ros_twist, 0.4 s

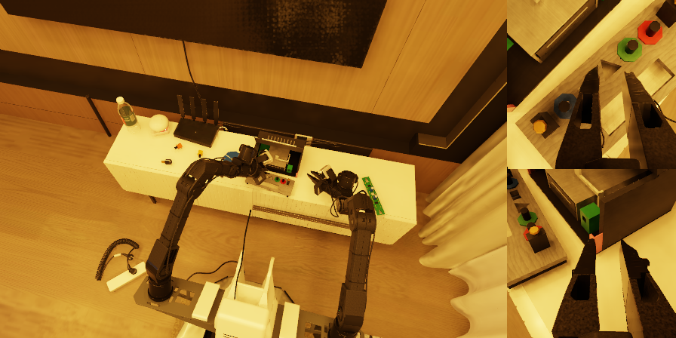R 526 -136 100, 56 76 -32, 80 -60 -1, 15. L 498 55 86, 47 -55 -69, -76 -65 0, 14. Camera -202 -51 1320, 49 12 -86, 24 -97 1

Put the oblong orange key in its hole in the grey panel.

right_twist: {linear: {x: 0.000, y: 0.000, z: 0.000}, angular: {x: 0.00, y: 0.00, z: 0.00}}
right_gripper: {position: 0.015}
left_twist: {linear: {x: 0.012, y: 0.134, z: 0.017}, angular: {x: 0.07, y: -0.02, z: 0.08}}
left_gripper: {position: 0.020}
